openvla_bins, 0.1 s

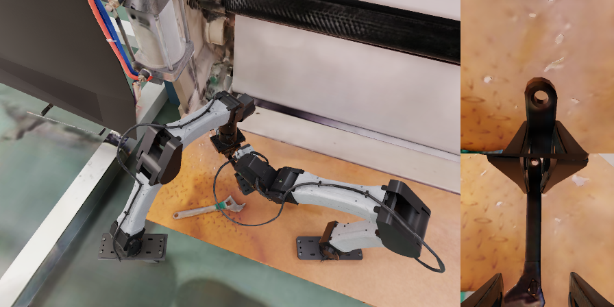R 47 62 882, -31 -13 94, 86 -45 22, 47. L -7 0 968, 1 57 82, 87 -40 27, 17. Camera 926, 0 -46 -89

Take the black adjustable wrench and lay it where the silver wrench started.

128 128 128 128 128 129 122 128 128 128 128 128 128 0
